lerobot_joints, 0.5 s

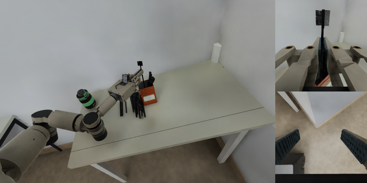R joints 117 -88 68 83 -11 -59 -154, 449 -434 -203, 41 -2 -91, -1 -100 2, 76. L joints 5 51 -2 -112 27 71 -96, 693 344 237, 99 -7 -12, -7 -100 0, 4. Base. Head 32 50. Camera 297 22 624, 51 49 -70, 47 -84 -25
{"right_j1.pos": 117.3, "right_j2.pos": -88.3, "right_j3.pos": 67.9, "right_j4.pos": 82.7, "right_j5.pos": -10.7, "right_j6.pos": -59.3, "right_j7.pos": -153.8, "right_grip.pos": 100, "left_j1.pos": 5.2, "left_j2.pos": 51.0, "left_j3.pos": -1.6, "left_j4.pos": -112.3, "left_j5.pos": 27.3, "left_j6.pos": 70.7, "left_j7.pos": -96.0, "left_grip.pos": 5, "forward.pos": 0.0, "left.pos": 0.0, "turn_left.pos": 0.0, "pan.pos": 32.0, "tilt.pos": 49.9}

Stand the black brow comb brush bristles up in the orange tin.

{"right_j1.pos": 117.4, "right_j2.pos": -88.3, "right_j3.pos": 67.9, "right_j4.pos": 82.7, "right_j5.pos": -10.7, "right_j6.pos": -59.3, "right_j7.pos": -153.8, "right_grip.pos": 100, "left_j1.pos": 10.7, "left_j2.pos": 52.7, "left_j3.pos": -0.6, "left_j4.pos": -103.9, "left_j5.pos": 31.6, "left_j6.pos": 65.7, "left_j7.pos": -100.9, "left_grip.pos": 0, "forward.pos": 0.0, "left.pos": 0.0, "turn_left.pos": 0.0, "pan.pos": 31.9, "tilt.pos": 49.9}
